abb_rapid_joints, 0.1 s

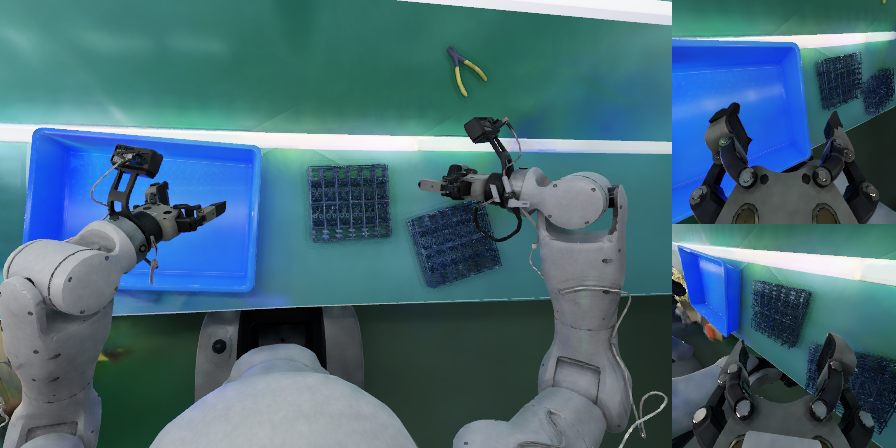R joints -71 -30 85 -101 4 3 79, 403 -297 183, 23 60 -77, 24 -80 -55, 96. L joints 86 -69 -86 -132 47 18 -84, 362 157 181, 46 -43 -78, -19 -90 39, 104. Camera 295 -2 838, 3 -14 -99, -1 -99 14
T_ROB_R: MoveAbsJ [-70.9,-29.7,85.1,-100.6,4.0,2.9,79.2], vmax, fine, tool0;
T_ROB_R: g_MoveTo 96.2;
T_ROB_L: MoveAbsJ [86.4,-68.6,-86.4,-132.2,47.0,18.0,-84.2], vmax, fine, tool0;
T_ROB_L: g_MoveTo 103.8;

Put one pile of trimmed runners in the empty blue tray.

T_ROB_R: MoveAbsJ [-65.8,-31.2,77.0,-96.9,6.1,5.5,80.8], vmax, fine, tool0;
T_ROB_R: g_MoveTo 90.1;
T_ROB_L: MoveAbsJ [81.0,-70.7,-80.8,-128.7,47.3,22.7,-87.1], vmax, fine, tool0;
T_ROB_L: g_MoveTo 99.1;
